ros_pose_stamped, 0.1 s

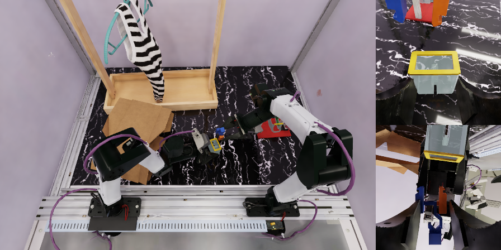R 240 -114 184, -14 70 -70, -94 -31 -13, 41. L 223 -89 81, 30 -95 -11, -95 -31 1, 54. Camera -118 7 853, 51 2 -86, 0 -100 -2
right_pose: {position: {x: 0.2401, y: -0.1136, z: 0.1842}, orientation: {x: -0.763, y: 0.518, z: 0.274, w: 0.272}}
right_gripper: {position: 0.0407}
left_pose: {position: {x: 0.2226, y: -0.0888, z: 0.0813}, orientation: {x: 0.604, y: -0.438, z: 0.537, w: 0.394}}
left_gripper: {position: 0.0543}

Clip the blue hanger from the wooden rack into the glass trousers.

right_pose: {position: {x: 0.2314, y: -0.1108, z: 0.1691}, orientation: {x: -0.744, y: 0.533, z: 0.322, w: 0.244}}
right_gripper: {position: 0.0000}
left_pose: {position: {x: 0.2227, y: -0.0888, z: 0.0813}, orientation: {x: 0.603, y: -0.438, z: 0.538, w: 0.395}}
left_gripper: {position: 0.0139}
